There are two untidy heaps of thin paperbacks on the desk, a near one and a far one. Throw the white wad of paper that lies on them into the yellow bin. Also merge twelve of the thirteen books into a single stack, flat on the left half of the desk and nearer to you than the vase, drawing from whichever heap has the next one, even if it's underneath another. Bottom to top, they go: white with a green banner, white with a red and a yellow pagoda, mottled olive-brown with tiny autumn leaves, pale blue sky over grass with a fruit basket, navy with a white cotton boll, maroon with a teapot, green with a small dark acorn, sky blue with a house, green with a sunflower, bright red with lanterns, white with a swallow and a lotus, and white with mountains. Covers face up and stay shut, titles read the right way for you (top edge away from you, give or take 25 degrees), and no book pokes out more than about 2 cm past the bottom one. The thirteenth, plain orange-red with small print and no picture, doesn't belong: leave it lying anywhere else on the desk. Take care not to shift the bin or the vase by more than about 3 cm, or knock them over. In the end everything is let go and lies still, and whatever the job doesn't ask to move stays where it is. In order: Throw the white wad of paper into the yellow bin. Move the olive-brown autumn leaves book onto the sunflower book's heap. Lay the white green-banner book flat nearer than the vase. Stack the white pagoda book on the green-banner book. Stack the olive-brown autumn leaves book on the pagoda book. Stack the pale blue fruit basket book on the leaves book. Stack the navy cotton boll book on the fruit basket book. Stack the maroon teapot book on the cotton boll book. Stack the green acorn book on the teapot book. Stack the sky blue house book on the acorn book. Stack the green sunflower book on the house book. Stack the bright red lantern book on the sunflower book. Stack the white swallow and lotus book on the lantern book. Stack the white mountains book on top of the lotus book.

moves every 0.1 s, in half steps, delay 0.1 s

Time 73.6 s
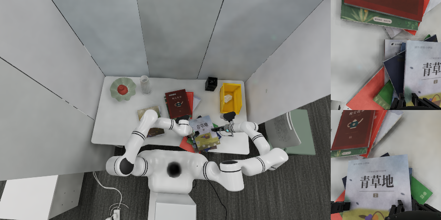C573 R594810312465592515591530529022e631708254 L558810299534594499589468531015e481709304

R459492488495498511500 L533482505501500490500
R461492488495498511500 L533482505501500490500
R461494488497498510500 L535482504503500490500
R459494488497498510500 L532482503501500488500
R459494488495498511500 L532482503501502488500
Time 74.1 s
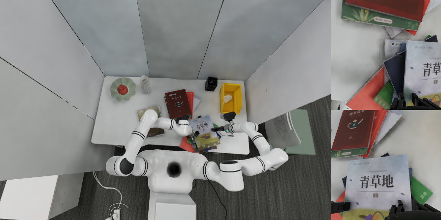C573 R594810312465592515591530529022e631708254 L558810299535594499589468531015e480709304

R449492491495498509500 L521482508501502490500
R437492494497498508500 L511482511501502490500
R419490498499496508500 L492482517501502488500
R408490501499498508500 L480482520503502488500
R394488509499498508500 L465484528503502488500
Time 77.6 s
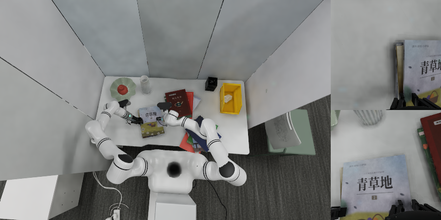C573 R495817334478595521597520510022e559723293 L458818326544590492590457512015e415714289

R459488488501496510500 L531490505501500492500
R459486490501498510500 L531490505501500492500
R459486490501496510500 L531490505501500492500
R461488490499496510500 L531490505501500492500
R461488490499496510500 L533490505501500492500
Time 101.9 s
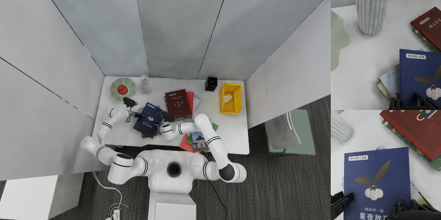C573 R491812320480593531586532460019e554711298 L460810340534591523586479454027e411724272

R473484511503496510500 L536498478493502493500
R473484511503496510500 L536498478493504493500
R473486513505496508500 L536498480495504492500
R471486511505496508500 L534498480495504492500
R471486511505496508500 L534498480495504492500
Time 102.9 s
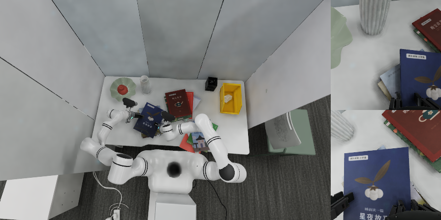C573 R491812321480593531588532463019e555710299 L459810339534591525588479458027e411725270

R478486518501476510500 L533498472495484492500
R478486518501472510500e535506506 L533500470495480490500
R478486520501468510500e539508504 L533500468497474490500
R478486518499466512500 L535498468497470492500
R476486519499466512500 L535498470499468492500
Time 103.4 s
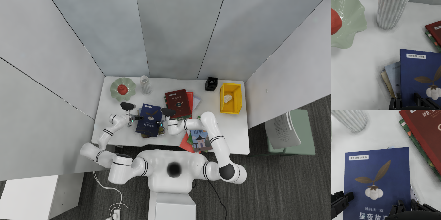C573 R493812325474593525594530486019e562710300 L458810335527591531595478480027e411728263

R472486517499466512500 L536498474499470492500
R469488511497470512500 L536498476499474492500
R469488509497474512500e512518495 L538498480501478492500e535536466
R466488503497480512500e507522493 L537498486501482492500e533532472
R467494495495486511500 L539498490501486490500
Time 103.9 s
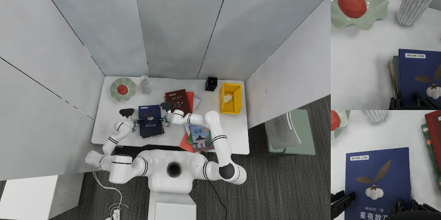C573 R495812331467593516594531514019e566710301 L458812330517591537598479506027e416735254

R467502489495494511500 L538504496501494490500
R467508487497500510500 L538510498501500490500
R465502488499500510500 L536504502501502492500
R465492490499498510500 L537494504503502492500
R465488490499498510500 L537492504503504492500
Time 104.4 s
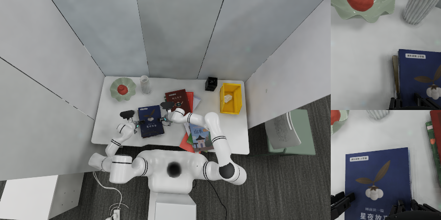C573 R495815331467593514594531517019e565713300 L458814329515592537597479512027e419738252

R465488490499500510500 L536492502501504490500
R465488490499500510500 L536492502501504490500
R463488490499498510500 L534490502501502492500
R463486490499498510500 L535490504503502492500
R463486490499500512500 L535490504503504492500
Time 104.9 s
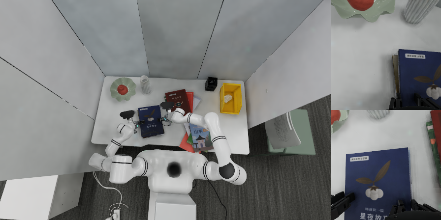C573 R495816331467593514594531517019e565713300 L459815329515592537597479513027e419738252

R465486490499500512500 L537490504503504492500
R465486492499498510500 L537490504501504490500
R465486492499498510500 L537490504501504490500
R465486492499500510500 L537490504503502490500
R465486492499500510500 L537490504503502492500
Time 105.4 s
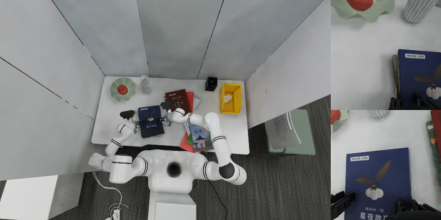C573 R495816331466593514593531517019e566713300 L459815329516592537597479512027e419738252

R465486492499498510500 L537490504503502492500
R477488492499498510514 L522490502501504492492
R489488495499500510500 L510492499501504490492
R502490500499500508495 L496492498501502492494
R517494504499502506487 L484494498
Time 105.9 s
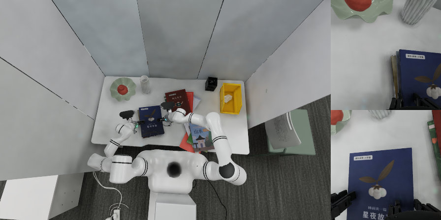C573 R495815331464592513593533518032e567713300 L459814329518591537597476511022e418737251

R521474508500502504490 L490476503
R523454512 L499458508
R555460543510502495500 L541464532500498498500
R585474568515504492500 L578480554500496498500
R609490581519506490500 L607488567502498498500e583540586
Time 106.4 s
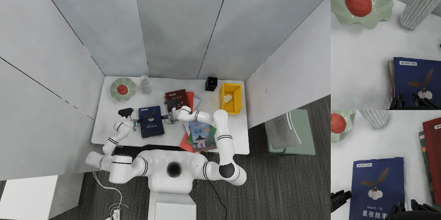C573 R502808335463591516592534518019e577709302 L461808332519591538596474513020e419736256

R611498583519506490500e561504490 L614494569502498498500e595534585
R611500581517506490500e557510484 L618496568500496496500
R615504579515506490500 L618494570500496498500
R615504581517506490500 L616494571500496498500
R609500581517508492500 L618494568
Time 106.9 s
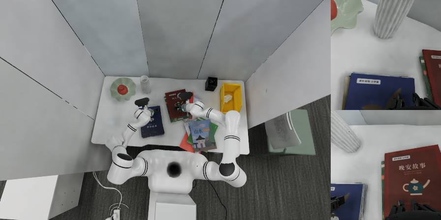C573 R529807356472590532595523520019e589708300 L487808350518591538595474518020e439740277

R599508568515506492500 L607504561502498498500
R589514559513506493500 L598516554e571460565
R556518536508504495500 L566526533500500498500e543464548
R528518517504504500500e501524490 L537522524
R504512502e501520492 L511514509
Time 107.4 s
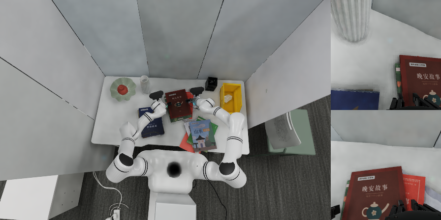C573 R550809372479587544597514519019e594709298 L508812363518590539594473520020e456734292

R504508496 L510504499
R502502498 L506498499
L504500500
L504500498
L504500498
L504500498
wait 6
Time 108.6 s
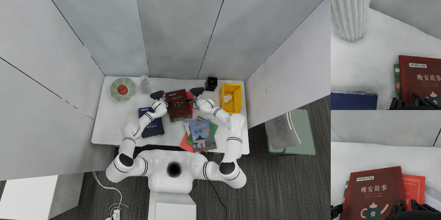C573 R550810372479587544597515518019e595711297 L509813363518590539594473520020e458733293

hold
R500506498 L500504500
R500510498 L500510500
R502512500 L502512500
R500512500 L502512500
R500514500 L502512500e491490511
R500514500500500498500 L500512500e489486513
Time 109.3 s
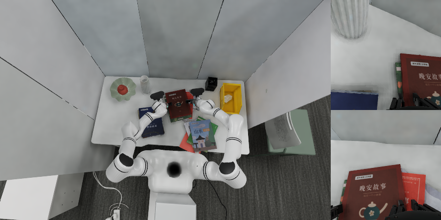C573 R550813371479587544597514518019e594713296 L509816362518591538594473520020e458734292

R500512498 L497508506
R498512498 L497510506
R500508502 L502508502
R500506502 L504504500
R500504500 L502504502e493490511
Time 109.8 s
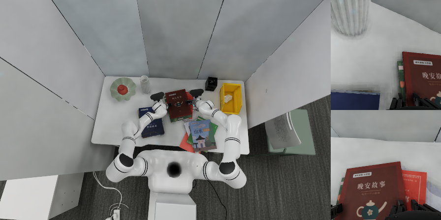C573 R551815371480587544597513518019e592715296 L509819363518591538594473521020e458732294

R498504500 L500504502e491488513
R500500500 L500500500
hold
hold
hold
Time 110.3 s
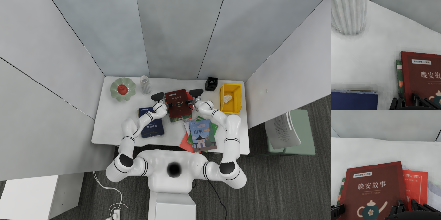C573 R550816371479587544597514518018e592715296 L510819363518590539594472520020e457731295

hold
R502502502
R500504502
R500504500
R500500500
hold
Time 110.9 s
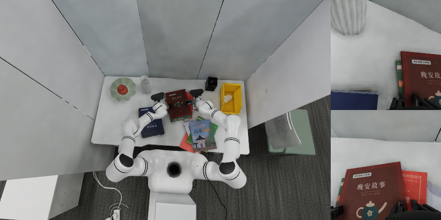C573 R550816371479587544597514518018e591715296 L510819363518590539594472520020e457731295

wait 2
R494500499 L502502504
R489500495 L507500507
R487502493 L513498507
R485504493 L519498504
R481502494498498504500 L524496502501502494500
R477500492499500506500 L528492501501502492500e499490508
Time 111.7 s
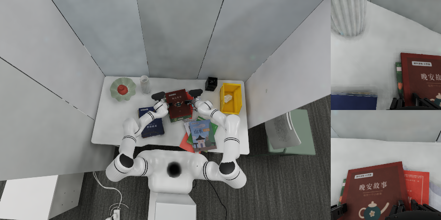C573 R549816371479587545597514518018e591715296 L511820364517590539594473520019e459730296

R475500493499502508500 L528492501501500492500e499488512
R467498491499498508500 L535488504501500490500
R463494492497498510500 L539484504503502488500
R461492490497500512500 L541480506503502486500
R463482490497500512500 L541468506505502485500
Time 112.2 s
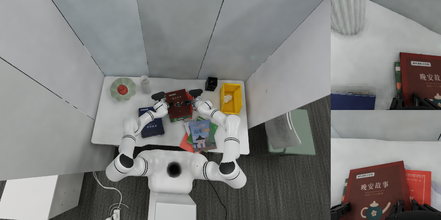C573 R548816371478587544597516517020e591715296 L511820364519590539593472522020e458728297

R463470492499498514500 L541458504504502483500
R464462498499498514500 L539452504505504485500
R462460498499500512500 L539450506505502485500e481484512
R464470498501498510500 L541462506503502488500e489486511
R462482500503494508500 L539472508503504490500
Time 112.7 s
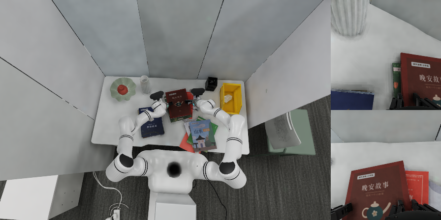C573 R548811370475587543597520515020e595713296 L511815364522589539592468523021e453728298

R464488500501496508500 L541478506505504489500
R462490498501498510500 L541480504505504489500
R464490498501500508500 L541480504503504490500
R464490498501498508500 L541480504503504492500
R462490498501496508500 L541478504503504490500
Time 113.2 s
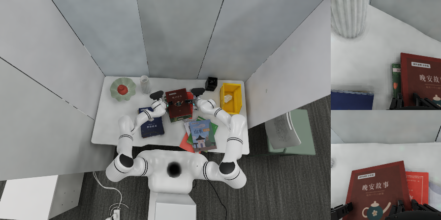C573 R548810370475587543597520515020e596712296 L511814364522589539592468523021e453727298

R464490498501498508500 L541478504505504489500
R464490500501498508500 L541480504505504489500
R464490498501496508500 L541480504503506492500
R462490498501498508500 L541482504503506492500
R464490500501498508500 L541480504503504490500
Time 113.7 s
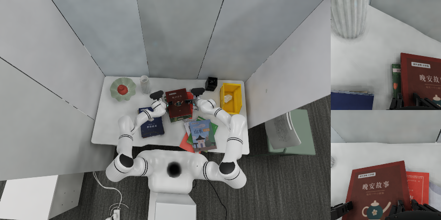C573 R548810370475587542597520516020e596712296 L511814364522589539592468522021e453727298

R464490500503496508500 L543480504503504490500
R457484494501498508500 L534474499503504490500
R449476489503498508500 L528466495505504489500
R436468480503496508500 L513460487505504491500
R425464474503494510500 L500456482505506493500
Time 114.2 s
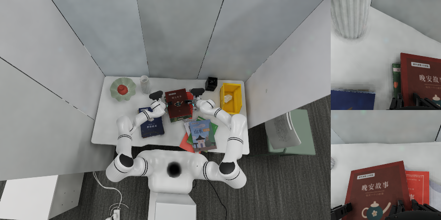C573 R547809368476587543597521514020e596711296 L509812363522589540592468522021e449727298

R408468465505496512500 L485460473505506493500
R397472456505496512500 L472466467505506493500
R380480444505492512500 L455474456504506496500
R369486435503494514500 L445480451506506497500
R364492426503494514500e458562484 L436484446506506497500
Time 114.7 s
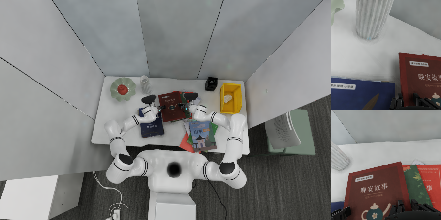C573 R532805360475585546597522511020e594712296 L495807353521589540593469519021e433728291

R361494424501494514500e450568479 L434484446506506495500e424506427
R361498420502496516500 L434486448506506497500e430504421
R363498418502496516500 L436488448506504497500
R371498423501494514500 L445488453506504497500
R380496428499492512500 L452490459506504495500
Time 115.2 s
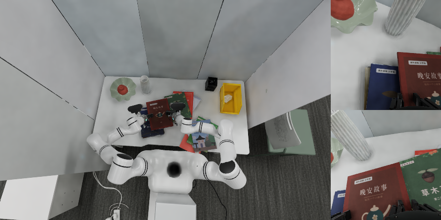C573 R511806346473583550596526510020e584725292 L475807339518589541595473516021e416727275

R395500438499492512500 L469494469505506493500
R406502447501494512500 L479496476505506493500
R425508459501494510500e460500500 L499500486505504493500e490502459
R438512466499494510500e469490509 L511506493505504493500e501512468
R452508483501492510500 L526508503505502491500
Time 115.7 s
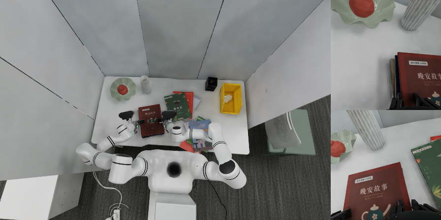C573 R496809335471581550596528509020e572730289 L459810329516589542596476514021e406723261

R458510484499492510500 L531510507503504490500
R462502484499494508500 L535500508503504490500
R462494484499494508500e489492507 L535488508505502491500
R462490484499492508500e493490509 L535484510505504491500
R462488486499492508500 L537486510503504492500
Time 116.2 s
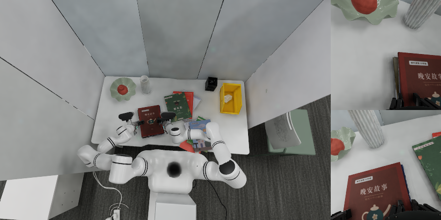C573 R495813335471581551595528509020e569729289 L458814328516589542596476515021e407725258

R462488486499492510500 L537486510503504490500
R462488486499492510500 L535484510505504489500
R462488486499494508500 L535484510505504491500
R462490484499494508500 L535484510505504491500
R462490484499492508500 L535484510505504491500
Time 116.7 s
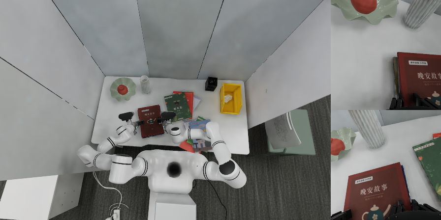C573 R495813335471581551595528509020e569729290 L458814328516589542596476515021e407725258

R464490484499492508500 L537484508503504492500
R464490484499492508500 L537484508503504492500
R477490488499494510500 L525486507505504491491
R489490493499494510500 L511488505505504489491
R500492496499494508500 L500490502503502492492
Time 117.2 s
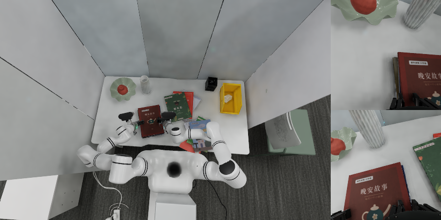C573 R495813335470581551595529510020e570729290 L458814329517589542596475514020e407724258

R506492501499494506500e524482514 L488494501
R514476503e524474520 L496476500
R519456506 L500458500
R556464492 L545460491496502498500
R594478480500500496500 L584476479492504499500
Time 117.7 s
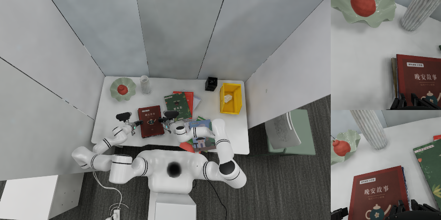C573 R497808334465580549594533513019e576725293 L457809327521588543595471513012e403720256

R630496477499504494500 L624484475492508497500e564572538
R632498476500502496500e624508439 L630492473490506497500e585582542
R636504472e626512417 L640492470489504495500
R635508468498504498500 L640492470489506495500
R635510466 L640492470489506495500
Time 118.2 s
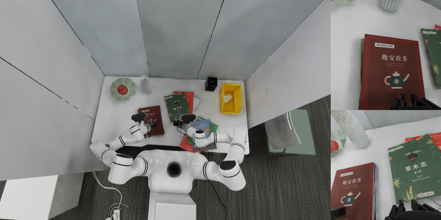C573 R527805326466581548594531514019e605723281 L485807319521592532595473515012e421735268

R635508468500502496500e598476393 L636492470490506497500e617540546
R635510466499502494500e586474379 L637492468488506497500e619526544
R634518456496504496500 L639492466487506495500
R632516458 L639490466489508495500
R635512464498500496500e545440411 L637492462487506495500
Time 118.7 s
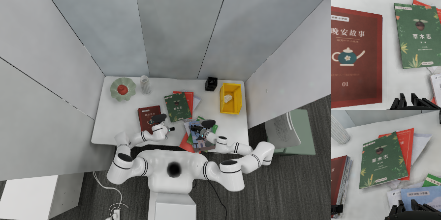C573 R558807317468582547595529514019e627714258 L516807310523595520595474515012e449741280

R635514462497500494500e534444416 L637494462487506495500e604464554
R630516456496506498500 L637496460487506495500e595432579
R617518464 L620506472494508497500
R602518471 L604518475494508499500
R565514483500500498500 L572522481496506498500e564436534
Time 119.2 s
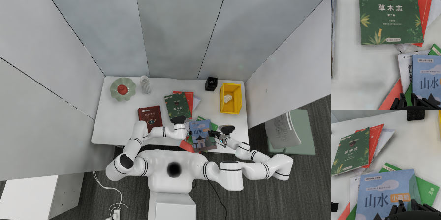C573 R590811308470584546595526514019e634701244 L546810301524597509595474516012e472731292

R537512490 L549516491500504496500
R510504497 L522508498
R504502500 L512500499
L508496497
L506496497
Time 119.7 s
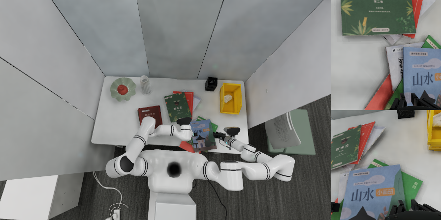C573 R597813306471584546596525514019e635699243 L554813300525597507595474515012e481724296

L506496497
L506498499
L506498499
L506496499
L506496497
L506496497
L506496497
L506498499
L506498499
L506496499
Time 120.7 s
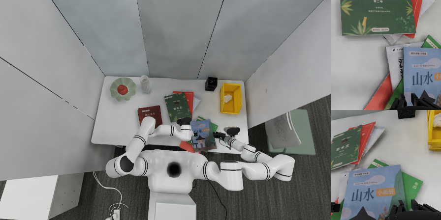C573 R597813306471584546596525514019e635699243 L554813300525597507595474515012e481724296

L506496497
L506496497
L506496497
L506498499
L504498500
L506496499
L506496497
L506496499
L506496499
L506498499
L506498499
L506496499
L506496497
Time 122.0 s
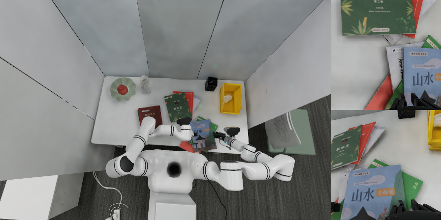C573 R597813306471584546596525514019e635698244 L554813300525597507595474515012e481724296

L506496497
L506496499
L506496499
L504498500
R486494516496500498500 L491494515502500500512
R473490531491498495500 L479488530502498500512
R452480563489496493500 L458486557504496502508
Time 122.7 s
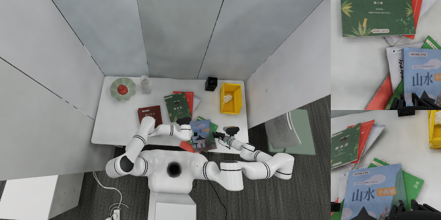C573 R595814307472585544596525513019e634698248 L553813301525596508595474515019e479723297

R444478580487496491500 L445484572508494501500e454470537
R426474602491492493500 L434486585510492501500e446466540
R416478605493492495500 L433484593510492501500
R415484607497492494500e430496606 L429488594508492503500
R412488602497492494500e427508588 L429492590508492503500
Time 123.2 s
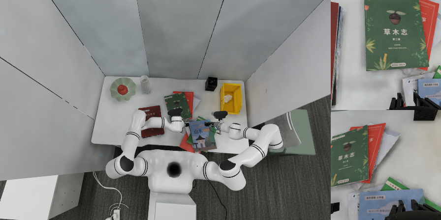C573 R580810328477591534597519515019e624691279 L537810320522596515595475518023e467718304

R414500585496498498500 L431496590510492501500
R412502587500496498500 L429500592510492501500
R411506590504494500500 L429504592510492501500
R408508588506494499500e437564529 L431506590508490501500
R421512572506496499500e447572513 L440512579508492501500e473512493
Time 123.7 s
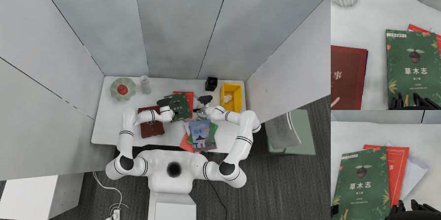C573 R563809350479592534597516519019e606694296 L520810340519595524595476521023e456715306

R441524548502496500500 L449516570508492499500e483516490
R461520530 L466520544504496500500
R460508524500500502500 L481516530502498500500
R481506508e484522498 L499506514
R490502499e499516494 L508500503
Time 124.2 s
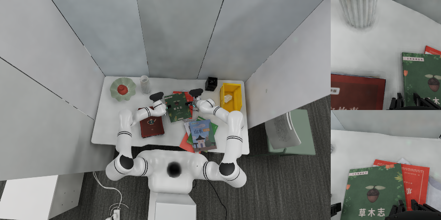C573 R549812366478590538596514523019e593706299 L507815355515594529594477525023e452717305

R505506493 L512496499
R505506493 L510496501
R502502496 L508496501
R502502496 L508496501
L508496501
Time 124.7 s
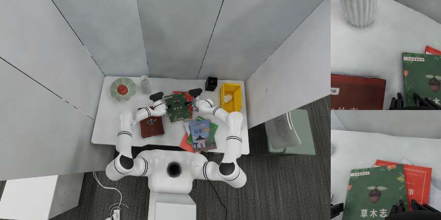C573 R548812366478590537596514523019e593708298 L507815355515594529594477525023e452718305

L508496501
L508496501
L506496501
L504498502
hold
hold
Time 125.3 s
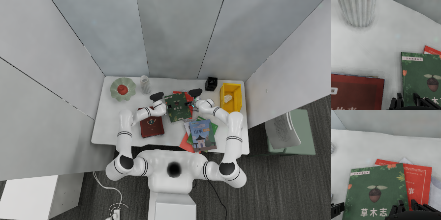C573 R548812365478590537596514523019e593708298 L508815355516594529594476525023e452718305

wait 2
R500506500 L502504500
R502510500 L502510500
R500514500 L502512500
R498514498 L502512500
R498514498 L502514498
R500514498 L502514498
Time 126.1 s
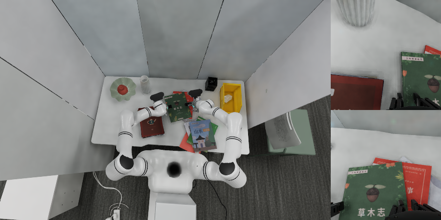C573 R549814365478590537596514523019e593710298 L508817356516594529594476525023e453719304

R500514498 L500514498
R498514498 L500514500
R498510500 L500512498
R496508498 L500508498
R498506498e499514494 L500506498
